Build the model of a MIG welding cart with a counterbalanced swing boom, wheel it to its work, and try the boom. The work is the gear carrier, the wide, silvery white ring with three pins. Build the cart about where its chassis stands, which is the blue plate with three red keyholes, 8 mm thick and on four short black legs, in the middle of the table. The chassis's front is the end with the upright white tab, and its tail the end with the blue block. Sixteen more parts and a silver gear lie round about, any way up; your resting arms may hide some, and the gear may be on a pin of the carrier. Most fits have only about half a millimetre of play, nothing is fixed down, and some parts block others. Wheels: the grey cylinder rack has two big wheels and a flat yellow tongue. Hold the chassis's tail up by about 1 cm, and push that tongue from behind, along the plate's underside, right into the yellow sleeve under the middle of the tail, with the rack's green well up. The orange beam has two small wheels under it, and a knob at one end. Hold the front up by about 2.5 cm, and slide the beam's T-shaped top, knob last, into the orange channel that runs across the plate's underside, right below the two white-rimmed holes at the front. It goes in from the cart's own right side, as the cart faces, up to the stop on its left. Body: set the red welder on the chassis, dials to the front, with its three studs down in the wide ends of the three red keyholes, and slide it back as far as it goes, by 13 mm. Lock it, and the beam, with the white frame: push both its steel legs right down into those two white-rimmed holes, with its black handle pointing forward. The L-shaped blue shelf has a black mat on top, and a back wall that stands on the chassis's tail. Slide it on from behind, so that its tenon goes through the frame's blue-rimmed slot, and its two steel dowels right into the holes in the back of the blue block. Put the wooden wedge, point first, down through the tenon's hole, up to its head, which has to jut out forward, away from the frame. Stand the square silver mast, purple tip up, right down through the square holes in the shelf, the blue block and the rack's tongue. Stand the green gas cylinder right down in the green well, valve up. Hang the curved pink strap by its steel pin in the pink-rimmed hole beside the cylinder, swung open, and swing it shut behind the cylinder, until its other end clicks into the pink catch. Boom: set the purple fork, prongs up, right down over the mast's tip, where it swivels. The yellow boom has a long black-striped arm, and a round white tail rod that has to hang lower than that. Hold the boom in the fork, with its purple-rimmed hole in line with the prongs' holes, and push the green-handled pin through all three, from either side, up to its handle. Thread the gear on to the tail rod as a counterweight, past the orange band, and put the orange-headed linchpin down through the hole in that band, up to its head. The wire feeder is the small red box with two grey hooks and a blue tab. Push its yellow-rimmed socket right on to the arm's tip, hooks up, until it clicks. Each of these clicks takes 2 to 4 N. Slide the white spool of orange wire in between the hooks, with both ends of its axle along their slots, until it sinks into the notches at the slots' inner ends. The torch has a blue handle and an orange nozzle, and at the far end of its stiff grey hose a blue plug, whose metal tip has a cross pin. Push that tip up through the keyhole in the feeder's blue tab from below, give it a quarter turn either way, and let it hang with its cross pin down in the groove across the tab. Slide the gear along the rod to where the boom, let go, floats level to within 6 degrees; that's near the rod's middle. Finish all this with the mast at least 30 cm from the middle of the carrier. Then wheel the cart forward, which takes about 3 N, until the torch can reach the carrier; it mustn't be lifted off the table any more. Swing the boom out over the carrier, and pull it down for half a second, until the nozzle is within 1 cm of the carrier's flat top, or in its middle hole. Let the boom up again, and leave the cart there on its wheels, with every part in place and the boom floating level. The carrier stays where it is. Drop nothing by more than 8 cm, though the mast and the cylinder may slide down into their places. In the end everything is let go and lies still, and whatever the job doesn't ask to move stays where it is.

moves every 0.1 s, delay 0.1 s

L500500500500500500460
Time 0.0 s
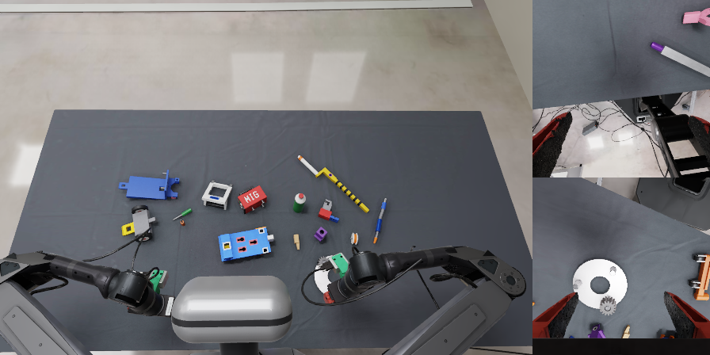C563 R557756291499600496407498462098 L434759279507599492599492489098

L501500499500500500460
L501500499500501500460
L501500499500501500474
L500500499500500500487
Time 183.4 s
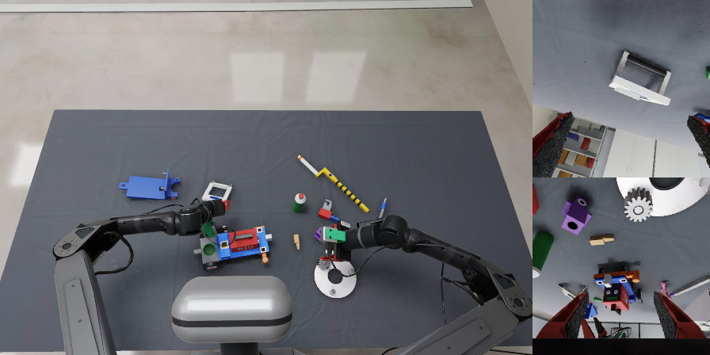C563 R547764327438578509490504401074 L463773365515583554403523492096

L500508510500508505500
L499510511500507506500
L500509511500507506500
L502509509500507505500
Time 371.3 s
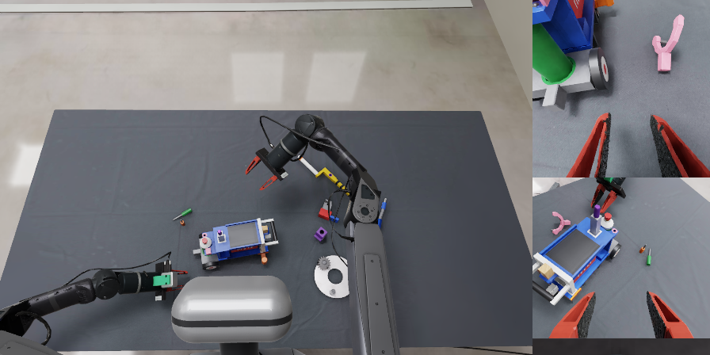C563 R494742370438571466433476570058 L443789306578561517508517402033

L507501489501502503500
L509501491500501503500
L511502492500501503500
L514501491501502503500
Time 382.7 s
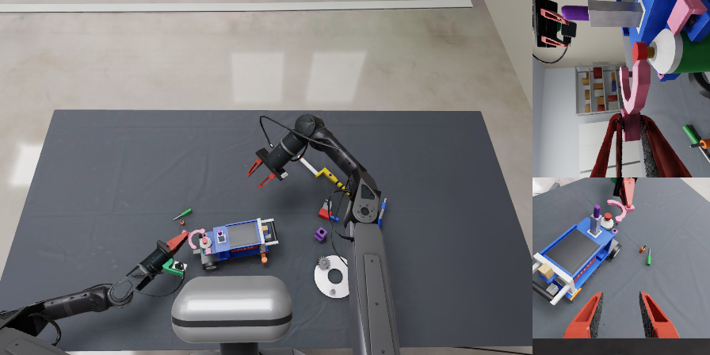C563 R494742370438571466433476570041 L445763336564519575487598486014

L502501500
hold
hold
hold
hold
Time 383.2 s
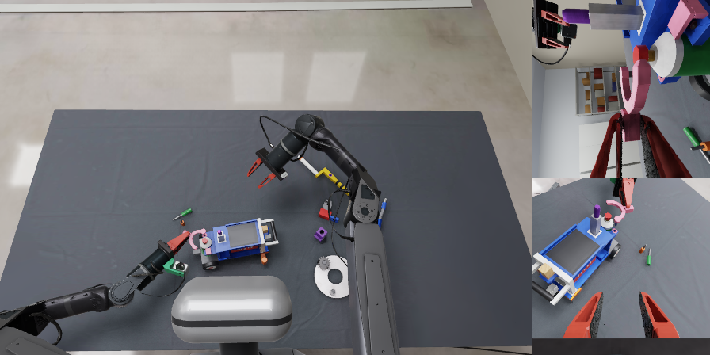C563 R494742370438571466433476570041 L446763336564519575487598486014

hold
R502502500
R507507500499503499500
R513514500498506497500
R523523499497509496500
R530528497496512496500
R535531493495514496500
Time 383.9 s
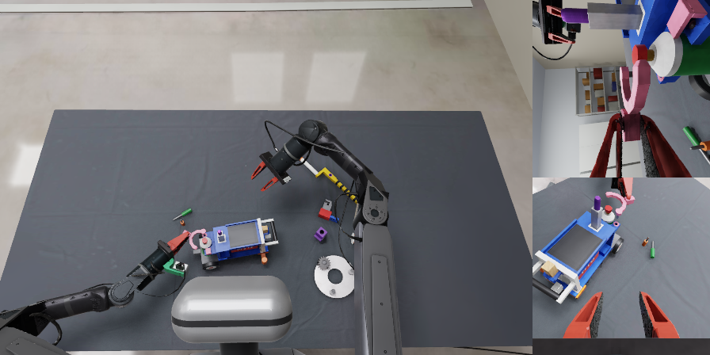C563 R498747369438572469439480576041 L446763336564519575487598486014

R538532488495515496500
R539532483495515496500
R539529478494515497500
R536525474494515498500
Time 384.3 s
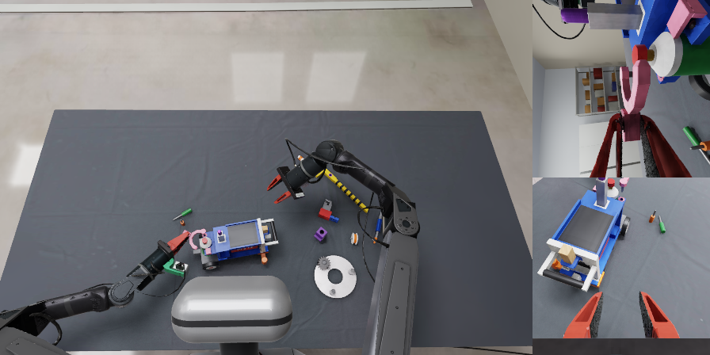C563 R509759363436573476455489588041 L446763336564519575487598486014

R533521470495515499500
R529516468495514500500
R526512469495512501500
R520508474496509501500
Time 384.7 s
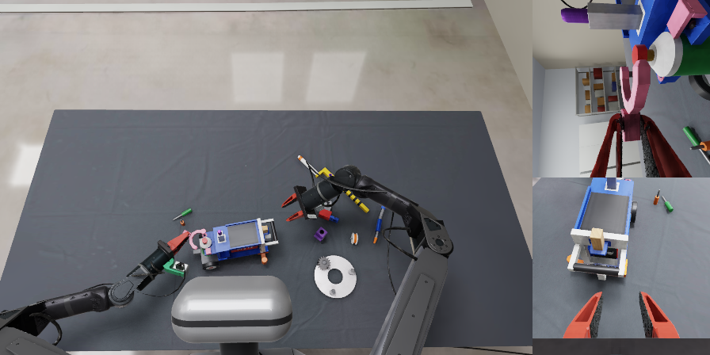C563 R519766352433572483473497596041 L446763336564519575487598486014

R515506479497507501500
R509503487499505501500
R506502494
R503501499
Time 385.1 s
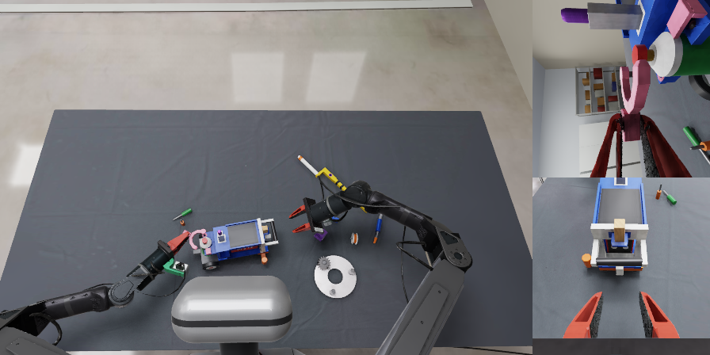C563 R524768345431571487481500598041 L446763336564519575487598486014

hold
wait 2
R488514498
R465537494
R455544489
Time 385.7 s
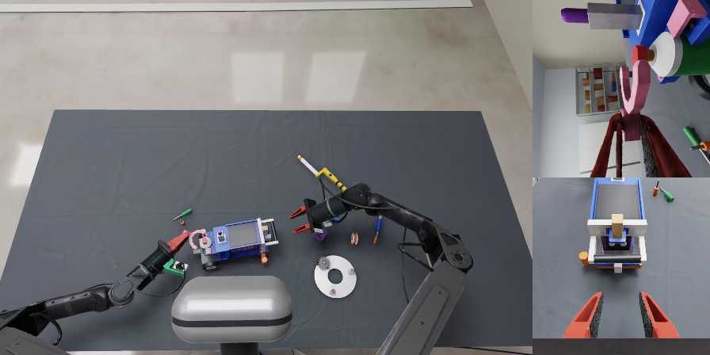C563 R523772345431571489483499599041 L446763336564519575487598486014

R467526489498497501500
R488507496
R500500504
R501499503
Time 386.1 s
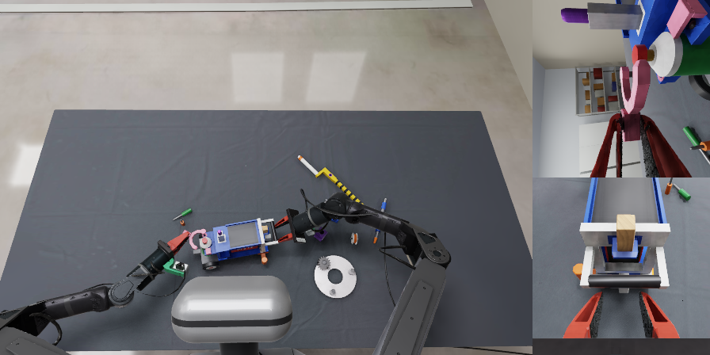C563 R512781341430571486481501598041 L446763336564519575487598486014

R501499503
hold
hold
hold
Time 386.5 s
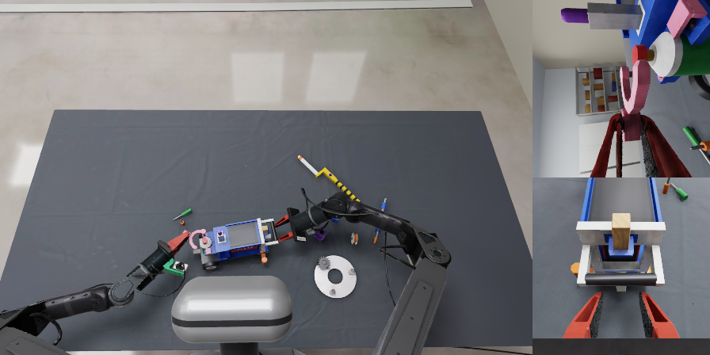C563 R512781342430571487482500598041 L446763336564519575487598486014

hold
R496503500
R494506499
R492508498
R491508498
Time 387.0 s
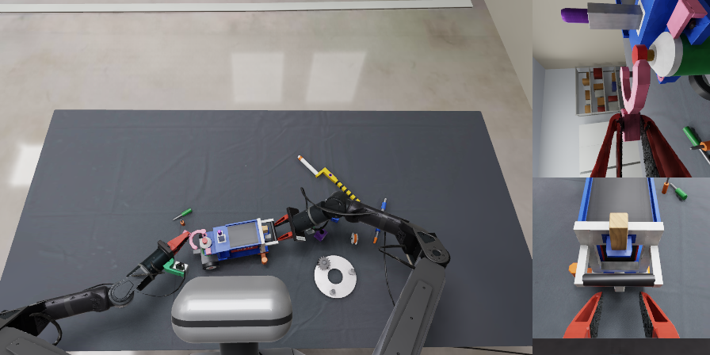C563 R512781343431571487481500598041 L446763336564519575487598486014

R492508498
R493506498
R494506498
R495506498
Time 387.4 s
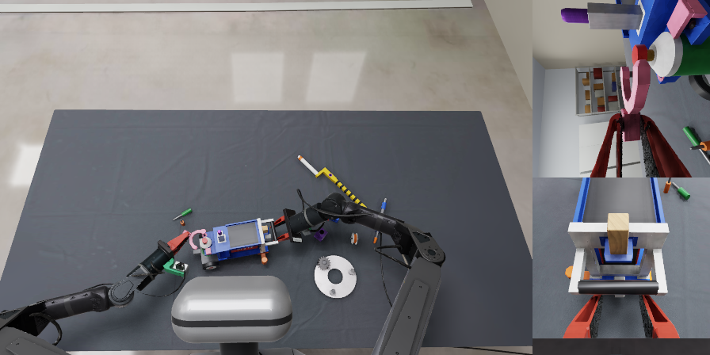C563 R509783342431571487481500598041 L446763336564519575487598486014

R495506498
R495506498
R495505499
R495505499
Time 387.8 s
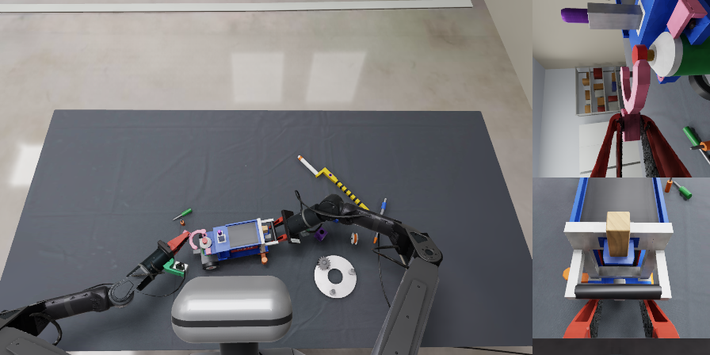C563 R508785342431571487481500598041 L446763336564519575487598486014

R496504499
R496504498
R497504498
R497504498
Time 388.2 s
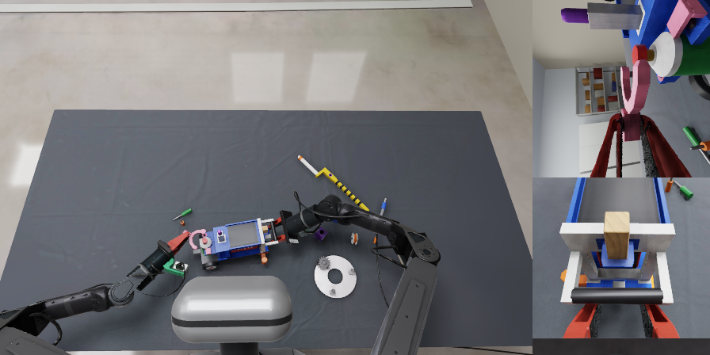C563 R507786342431571487481500598041 L446763336564519575487598486014

R497504499
R497504499
R496504499
R496504498
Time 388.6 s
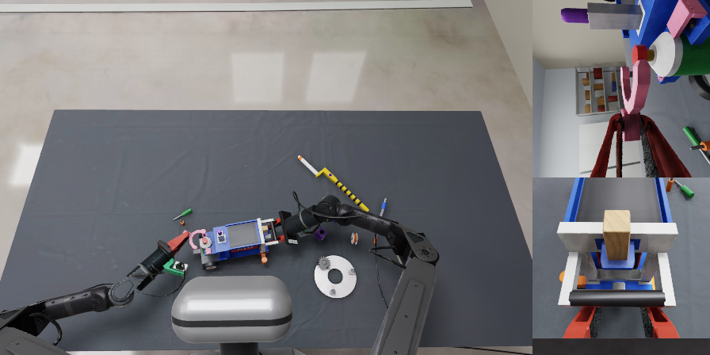C563 R506787342431571487481500598041 L446763336564519575487598486014

R497503499
R498503499
R498503499
R497503498
R497504498
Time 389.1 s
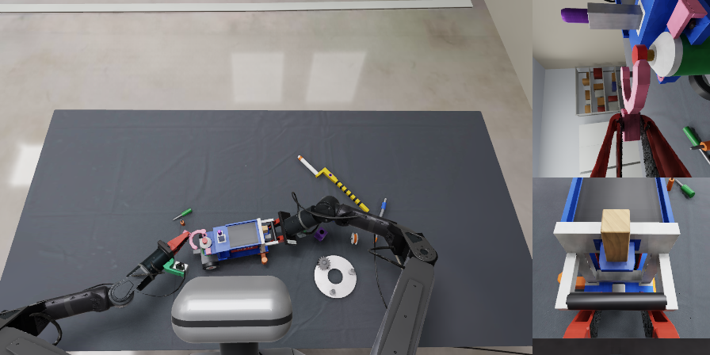C563 R505787342431571487481500598041 L446763336564519575487598486014

R497503498
R498503499
R498502499
R498502499501500500460
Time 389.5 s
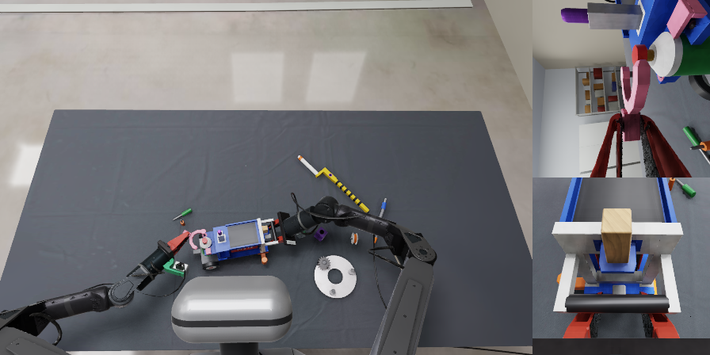C563 R505788341431571487481500598041 L446763336564519575487598486014

R498502499501500500460
R499501498500499500473
R498500501500500500487
R498500501500500500487
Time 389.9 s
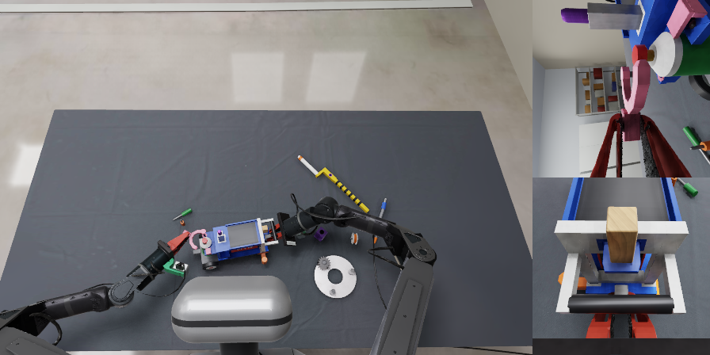C563 R505788341431571486481500598014 L446763336564519575487598486014

R499500501500500500487
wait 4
L500502500
L500503500501500499490
L499504500
L500505499500500499490
L500504499500499498490
L501503499
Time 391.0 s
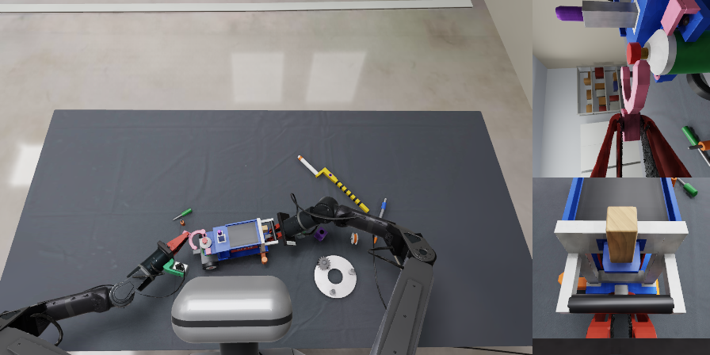C563 R505788341431571486481500598014 L445764336564517575488598488014

L500503500
L500503500
L499503500501500499490
L500503500
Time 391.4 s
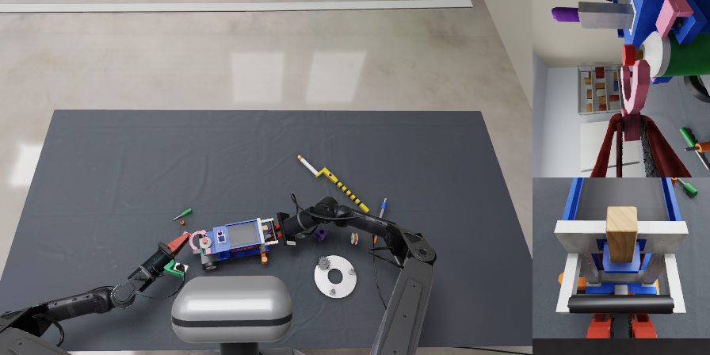C563 R505788341431571486481500598014 L446765336564516575489599488014

L500503500500499499490
L500502500
L500502499
L500503500501500498490
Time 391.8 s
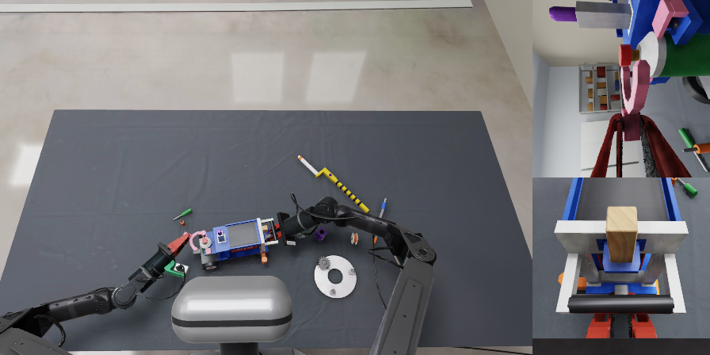C563 R505788341431571486481500598014 L446766336564515576490599488014

L500503500
L500504500
hold
hold
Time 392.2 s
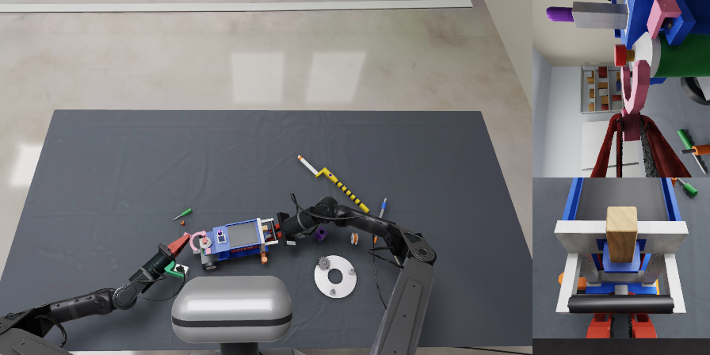C563 R505788341431571486481500598014 L446767335564514576491599489014

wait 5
L500501501
L500502501
hold
L500502500
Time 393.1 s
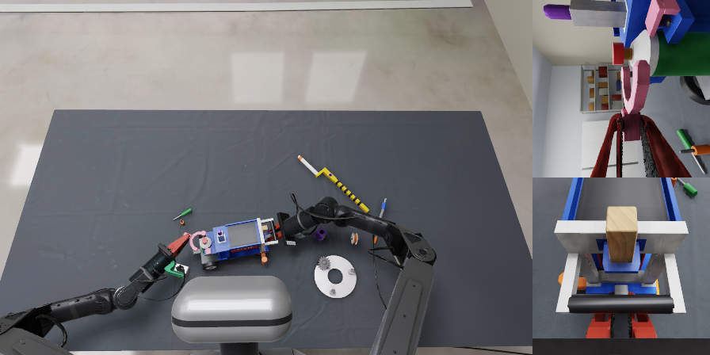C563 R505788341431571486481500598014 L445768336564514576492599489014

L500502500
L500503500
L500503500
L500503500
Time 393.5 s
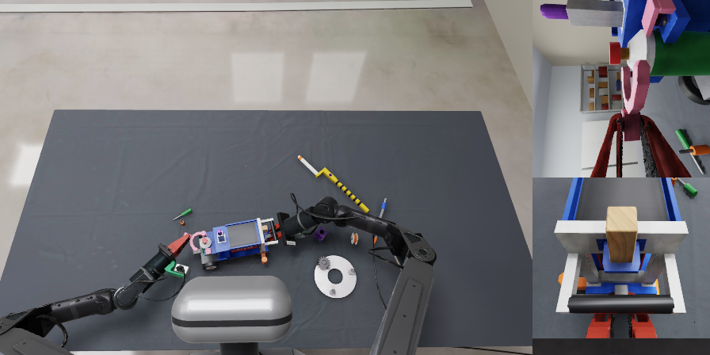C563 R505788341431571486481500598014 L445768336564514576492599489014

L501503499
L500503499
L500503500
L500503500
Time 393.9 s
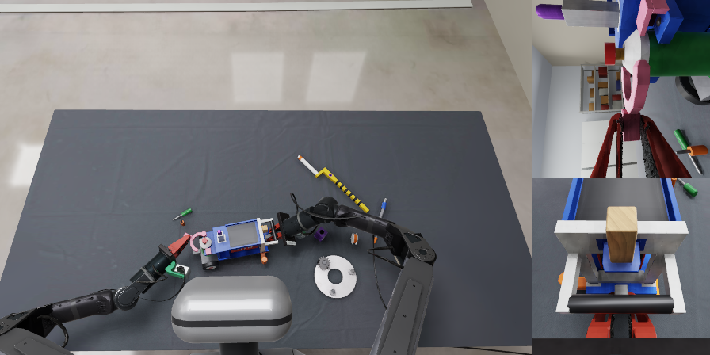C563 R505788341431571486481500598014 L445769336564513576492599489014

L500503500
L500503500
L500503500
L500503500
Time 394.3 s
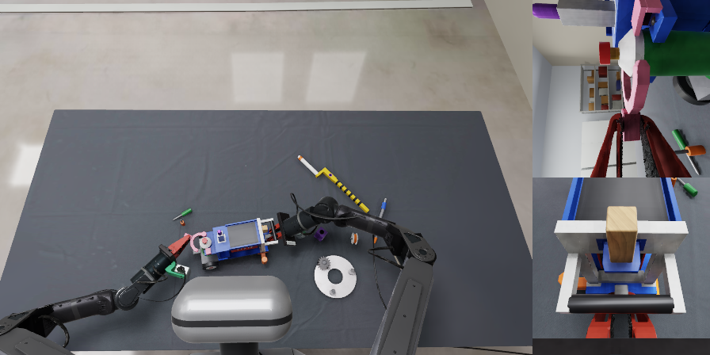C563 R505788341431571486481500598014 L445770336564513576492599489014

L500503500
L500504499
L500504499
L500503500
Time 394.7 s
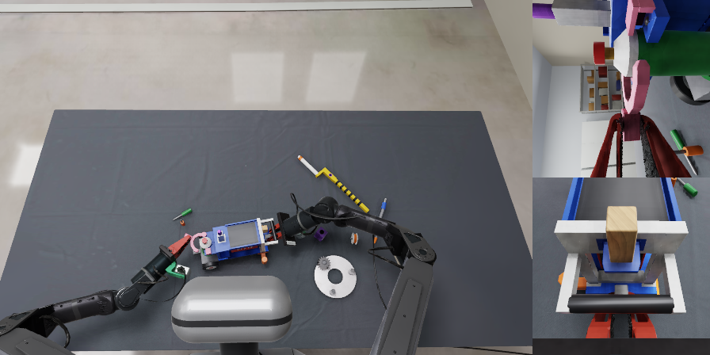C563 R505788341431571486481500598014 L445771336564513576492599489014

L500503500
L500503500
L500503500
L500504499
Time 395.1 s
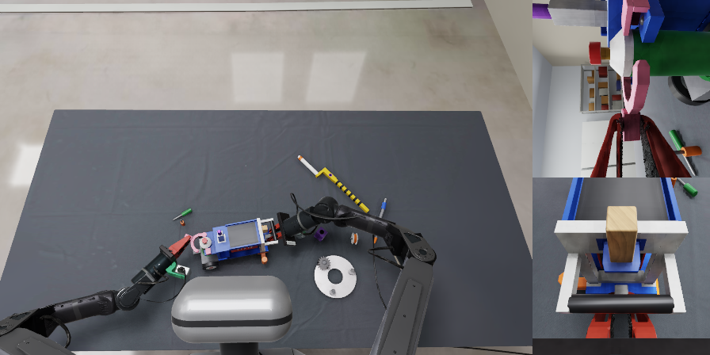C563 R505788341431571486481500598014 L445772336564513576492599490014

L500504499
L500503499
L500503500
L500503500
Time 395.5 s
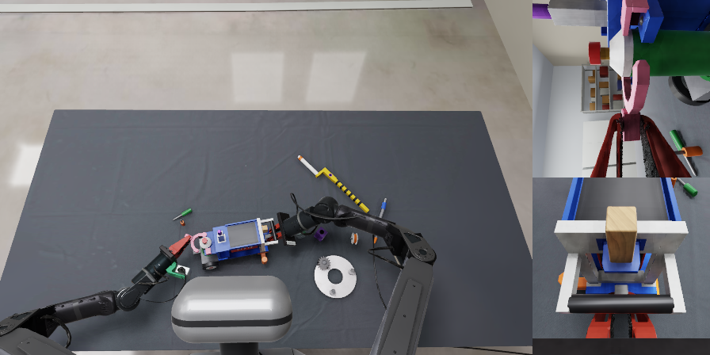C563 R505788341431571486481500598014 L445772336564512576492599490014

L500503500
L499503500
L499502500
L499502500
L499502500
L500500500
hold
L500499499
L500498499
hold
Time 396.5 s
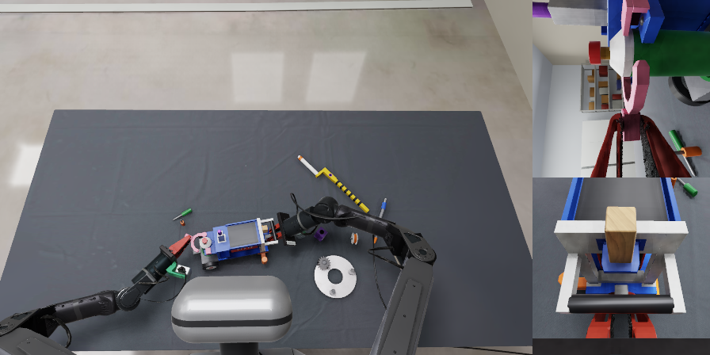C563 R505788341431571486481500598014 L445772336563513576492599490014

hold
hold
L500498498501499500490
L500498497501498500490
L500498497501496499490
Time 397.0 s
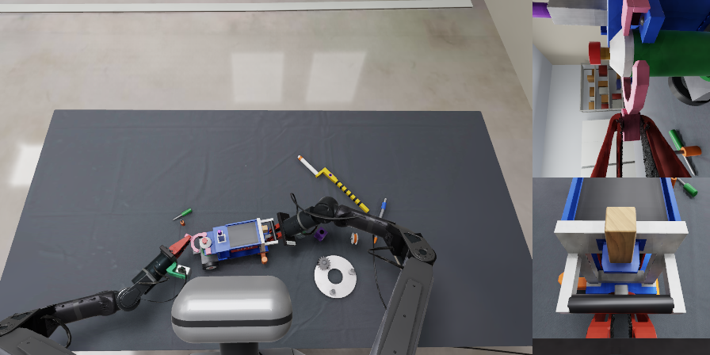C563 R505788341431571486481500598014 L445772336563513577492599490014

L500497497501496499490
L501498496501496500490
L501497496501496500490
L501498497500496499490
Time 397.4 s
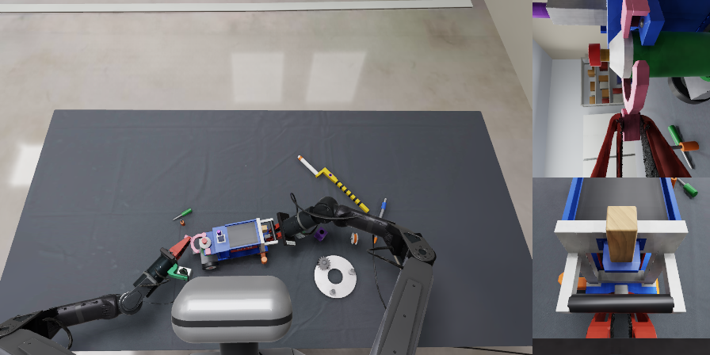C563 R505788341431571486481500598014 L445772335559513580492599490014

L501497497500496499490
L501498497
L501498497501497499490
L501498497501496500490
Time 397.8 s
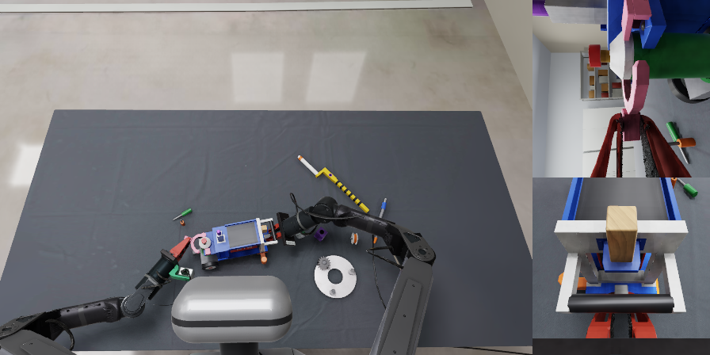C563 R505788341431571486481500598014 L445772335556513582493599489014

L501498497501494500490
L502498497500494499490
L502498497500494499490
L502498497500496499490
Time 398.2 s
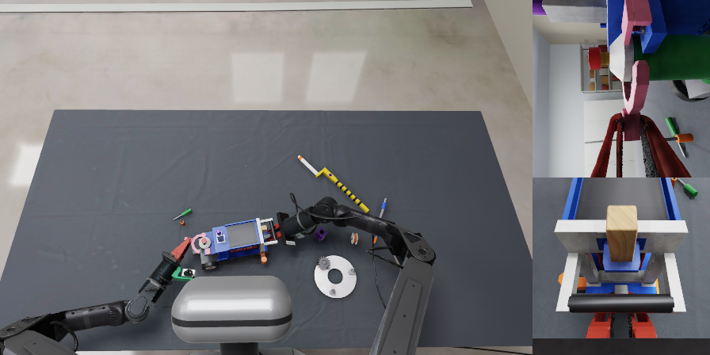C563 R505788341431571486481500598014 L445772334549513586493599489014

L501498497500495499490
L501498497501494499490
L501498497501494499490
L502497497501494499490
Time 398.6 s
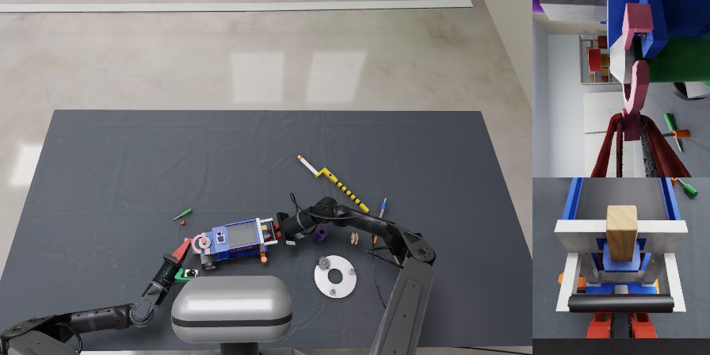C563 R505788341431571486481500598014 L445772333544512589494599489014

L502497497500494499490
L502498497500495499490
L502497498500496499490
L502497497501495499490
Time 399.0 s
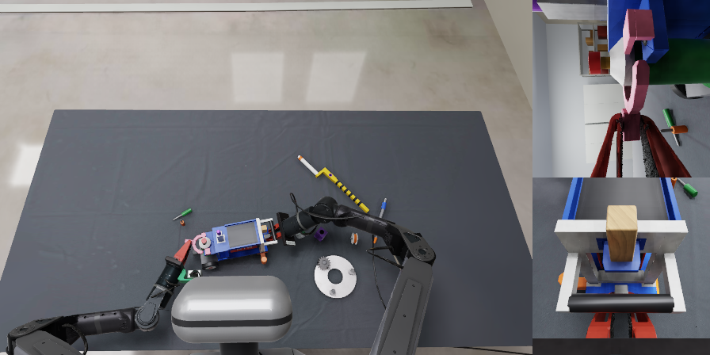C563 R505788341431571486481500598014 L446772332538512592495599489014

L502497497501494499490
L502497497501494499490
L502497497500494499490
L502497498500495499490
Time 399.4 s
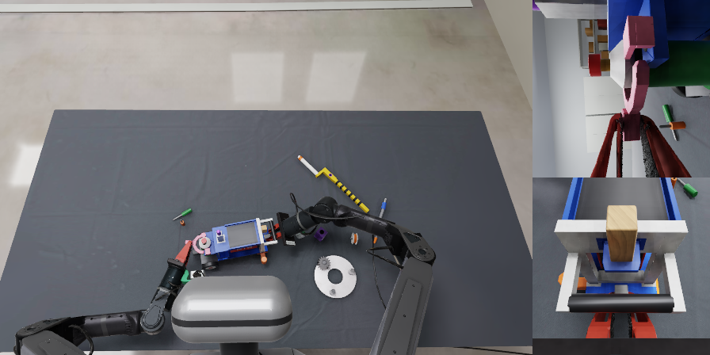C563 R505788341431571486481500598014 L446772332532512594496599489014

L502497498500495499490
L502497498501495499490
L502497498501495499490
L502497497501494499490
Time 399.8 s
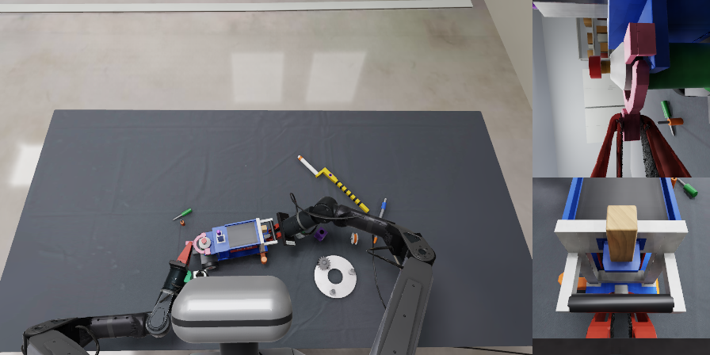C563 R505788341431571486481500598014 L446772331525512596497599488014

L502497497500494499490
L502497497500494499490
L502497498501495499490
L502497498501494499490
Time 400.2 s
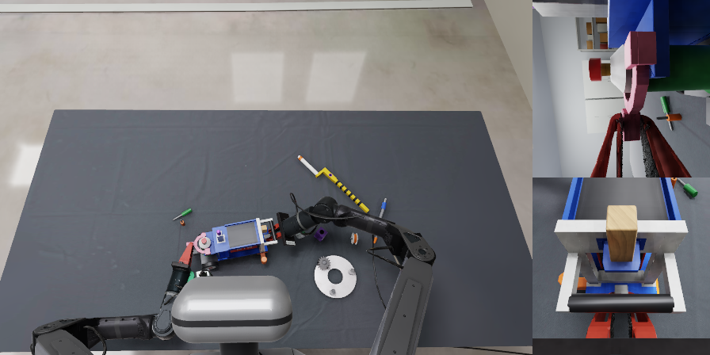C563 R505788341431571486481500598014 L447772330518512598497599488014

L503497498501495499490
L503496497500494499490
L503496497500494499490
L503497498501494499490
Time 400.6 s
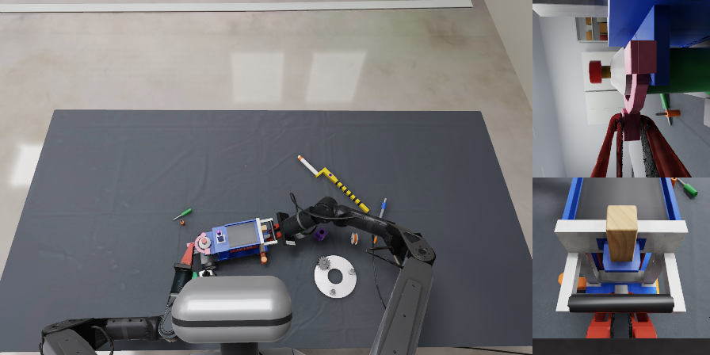C563 R505788341431571486481500598014 L447772330512512598498599488014

L502497498501495499490
L503497497501495499490
L503496497501495499490
L504496497501494498490
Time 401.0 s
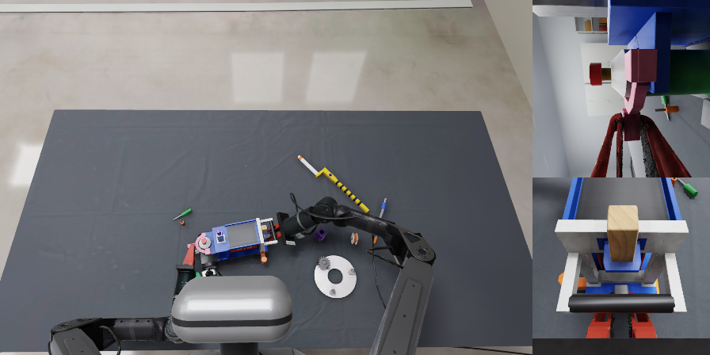C563 R505788341431571486481500598014 L448772329505512599499599488014

L504497498500494498490
L504497498500495498490
L504496498501495499490
L504497498501498499490
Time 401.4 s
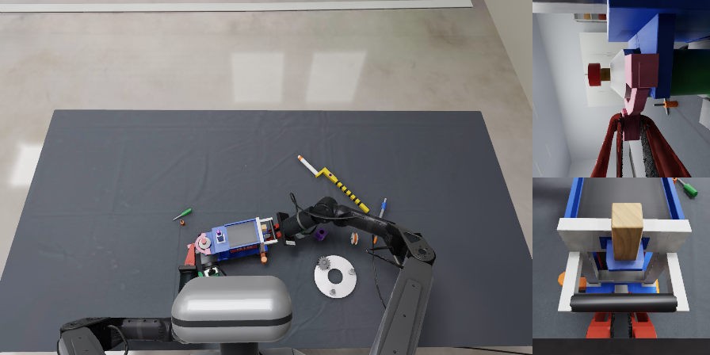C563 R505788341431571486481500598014 L448772329498512599499599488014

L504497498
L503497498
L503497498
L502497498
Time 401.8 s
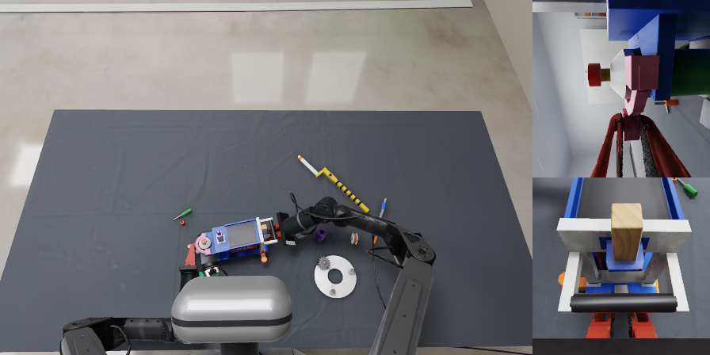C563 R505788341431571486481500598014 L448772329496512599499599488014

L502497499
L502498499
L502498499
L502498499
L500500500
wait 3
R499500500500500500524 L500500500500500501524
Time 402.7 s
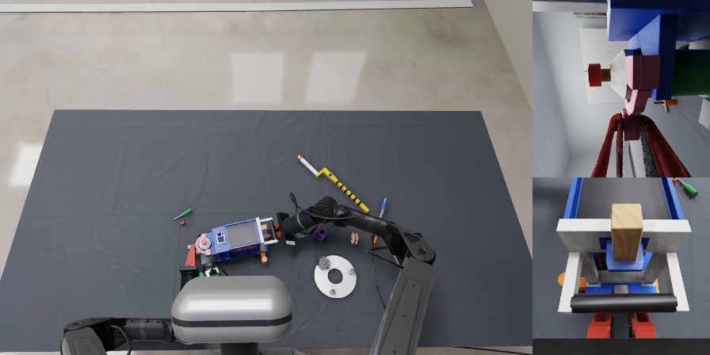C563 R505788341431571486481500598014 L448772328496512599500599488014

R499500499500500500524 L500500500500500501524
R500500499500500500519 L499500501500499501519
R501500497 L495502502
R500500498 L495501502
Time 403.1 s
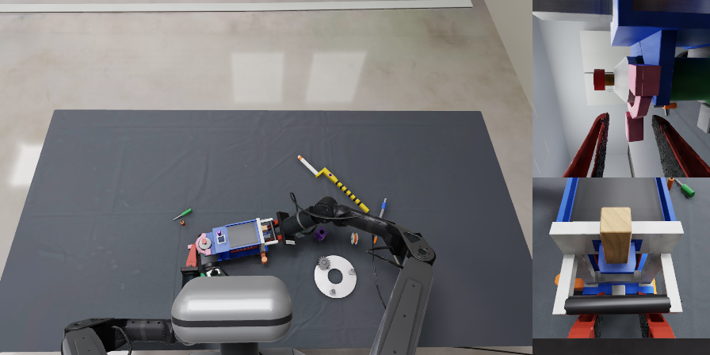C563 R504788342431571487481499598036 L449771328497512599501599488036

R500500498 L497500501
L497501501
R504496500 L498501500500502500500
R508492500 L499501498500504500500
R511489502 L498501497500505500500
R513488504501499499500 L498501496500505499500
